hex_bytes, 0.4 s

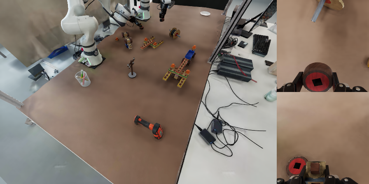R 13 700 1471, 70 67 26, 35 -1 -94, 32. L 259 613 1418, 0 100 1, -52 1 -86, 52. Camera 765, -1 83 56, 100 2 0

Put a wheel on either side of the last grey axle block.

8916BE8936FC7F08E3FFD800800800800800800DF5
